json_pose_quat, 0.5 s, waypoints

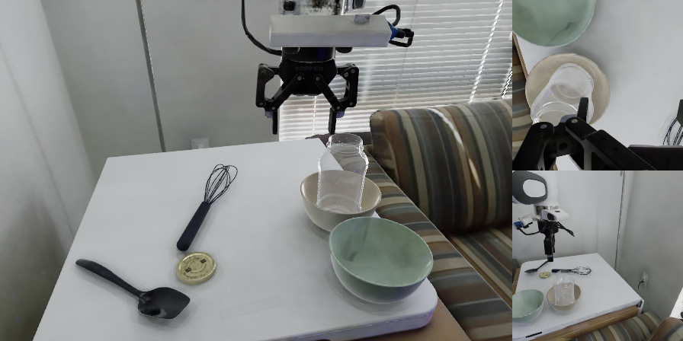R 638 78 218, 0 2 -100, 69 72 1, 84. Camera 321 471 447, 63 -58 -51, -69 -73 -2
{"arm": {"position": [0.638, 0.078, 0.218], "rotation": [0.006, -0.373, -0.928, -0.009], "gripper": 0.084}}

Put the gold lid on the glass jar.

{"arm": {"position": [0.700, 0.244, 0.093], "rotation": [-0.001, -0.383, -0.924, 0.000]}}
